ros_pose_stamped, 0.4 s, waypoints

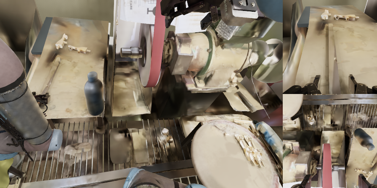R 353 -174 534, 48 2 -87, -3 100 0, 88. L 534 324 26, 77 -11 -63, -14 -99 0, 56. Camera -6 5 722, 60 -20 -77, -12 -98 15
right_pose: {position: {x: 0.3527, y: -0.1739, z: 0.5339}, orientation: {x: -0.016, y: 0.968, z: 0.005, w: 0.251}}
right_gripper: {position: 0.0876}
left_pose: {position: {x: 0.5338, y: 0.3243, z: 0.0258}, orientation: {x: 0.901, y: -0.061, z: 0.429, w: 0.029}}
left_gripper: {position: 0.0562}

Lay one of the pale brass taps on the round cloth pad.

right_pose: {position: {x: 0.3526, y: -0.1739, z: 0.5336}, orientation: {x: -0.016, y: 0.968, z: 0.005, w: 0.250}}
left_pose: {position: {x: 0.5313, y: 0.3243, z: 0.0439}, orientation: {x: 0.900, y: -0.061, z: 0.430, w: 0.029}}
left_gripper: {position: 0.0640}
